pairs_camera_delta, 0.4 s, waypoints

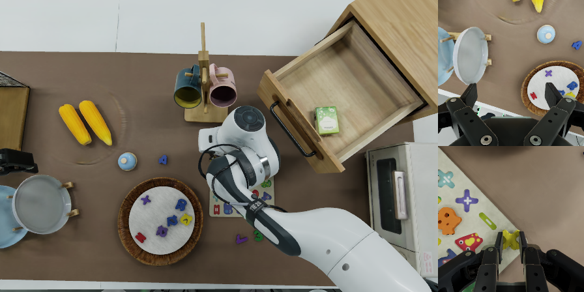R -14 48 830, -24 32 92, -71 -70 6, 25. L -432 64 500, -1 24 97, 94 -33 9, 87. Camera 859, 0 -15 -99

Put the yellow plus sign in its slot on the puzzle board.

R: position x=+7 y=-1 z=+5 rotation rx=-0.1 ry=+3.5 rz=+0.0 grip=-25 | L: grip=-1
